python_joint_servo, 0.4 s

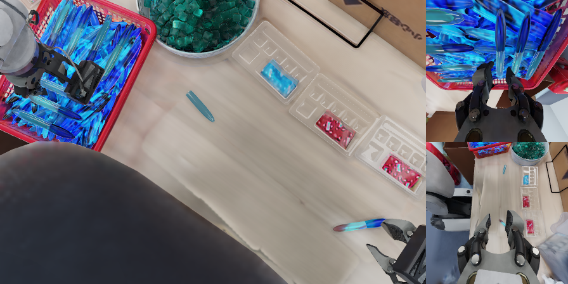R joints 10 -9 -25 -105 -42 -57 -3, 329 -215 227, 0 82 -58, 100 -1 -1, 33. L joints -8 -1 39 -120 48 -33 -47, 226 391 88, 0 0 -100, -98 -21 0, 24. Camera 193 -13 972, 14 10 -98, 60 -80 0
right.servo_j([0.183, -0.150, -0.428, -1.840, -0.730, -0.990, -0.061])
right.gripper.move(0.033)
left.servo_j([-0.142, -0.016, 0.682, -2.093, 0.845, -0.577, -0.813])
left.gripper.move(0.024)

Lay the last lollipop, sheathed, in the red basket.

right.servo_j([0.252, -0.263, -0.536, -1.793, -0.008, -0.728, 0.633])
right.gripper.move(0.034)
left.servo_j([-0.198, -0.076, 0.621, -2.153, 0.513, -0.345, -1.031])
left.gripper.move(0.026)
